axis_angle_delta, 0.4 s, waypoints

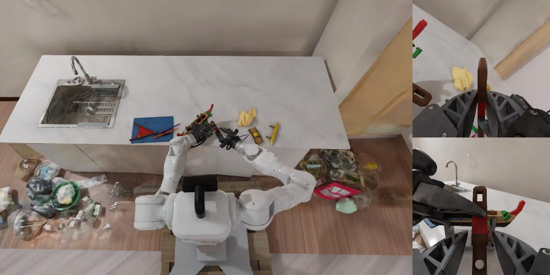R 517 -93 161, 70 69 -18, 71 -71 4, 31. L 531 -75 172, 56 -81 -15, -54 -50 68, 8. Camera -182 -29 1351, 48 1 -88, -2 -100 -2

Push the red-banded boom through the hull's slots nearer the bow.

right position: -1.5 -1.5 0.5; rotation: 0.64 0.76 -0.07 0.2; gripper: 3.2
left position: 0.0 -0.1 0.0; rotation: -0.14 0.01 -0.99 0.5; gripper: 0.0
